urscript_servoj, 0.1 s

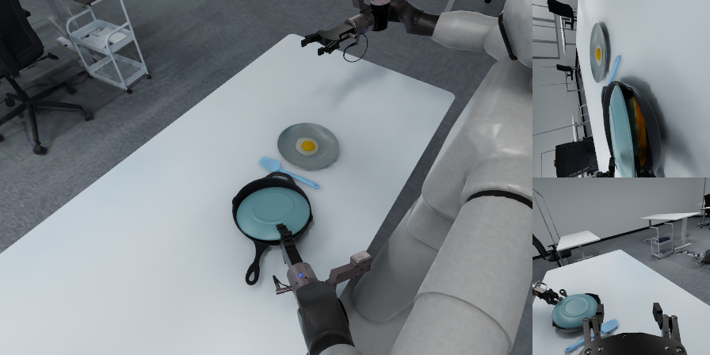R joints 44 63 -46 -74 72 5 64, 511 -224 293, 35 93 -8, 92 -36 -16, 70. L joints 49 96 17 -121 30 10 32, 307 223 70, 70 -57 -42, -33 26 -91, 28. Camera 127 537 788, 35 -48 -80, -81 -59 0
servoj([0.7632, 1.0952, -0.8044, -1.2831, 1.2551, 0.0929, 1.1188]) # right
rq_move(2) # right
servoj([0.8506, 1.6737, 0.2937, -2.1085, 0.5278, 0.1701, 0.5506]) # left
rq_move(155) # left

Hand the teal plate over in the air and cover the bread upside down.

rq_move(0) # right
servoj([0.8141, 1.8109, 0.4127, -2.1407, 0.4443, 0.2128, 0.6755]) # left
rq_move(112) # left
